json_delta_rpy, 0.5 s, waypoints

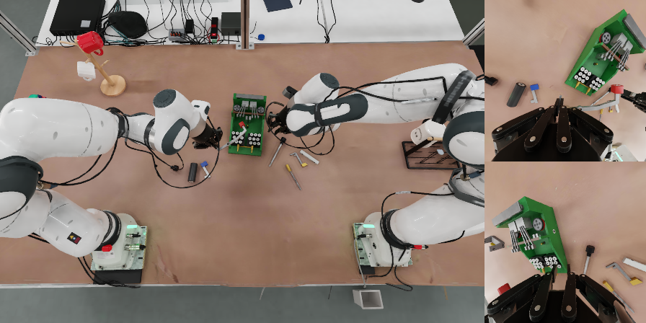R 404 -106 113, 1 37 -93, -33 -87 -36, 26. L 322 134 147, 3 -30 -95, 40 -87 28, 5. Camera -88 20 1054, 35 1 -94, 0 -100 -1

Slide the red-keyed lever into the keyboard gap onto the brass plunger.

{"right": {"position": {"x": -7.1, "y": 27.0, "z": 47.9}, "rotation": {"roll": 21.3, "pitch": -7.3, "yaw": 7.3}}, "left": {"position": {"x": -0.6, "y": -62.5, "z": 24.3}, "rotation": {"roll": 0.3, "pitch": 13.4, "yaw": 34.5}, "grip": 0.00}}
